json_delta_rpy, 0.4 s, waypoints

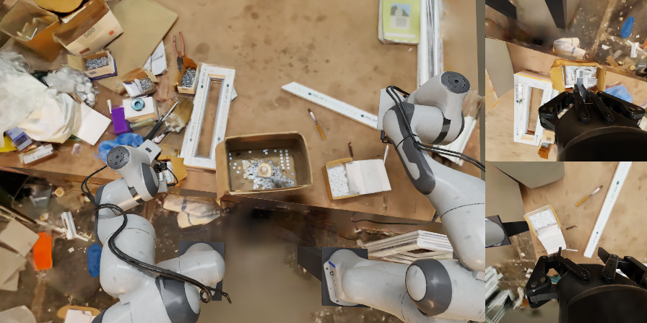R 523 -366 311, 0 0 -100, 99 -15 0, 87. L 352 491 172, 6 -1 -100, -17 98 -2, 12. Camera 174 135 1285, 20 1 -98, 4 -100 0

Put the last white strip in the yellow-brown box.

{"right": {"position": {"x": 0.1, "y": 0.0, "z": 0.0}, "grip": 1.00}, "left": {"position": {"x": 17.9, "y": 54.4, "z": -49.5}, "rotation": {"roll": 0.5, "pitch": 0.1, "yaw": 0.0}, "grip": 0.00}}
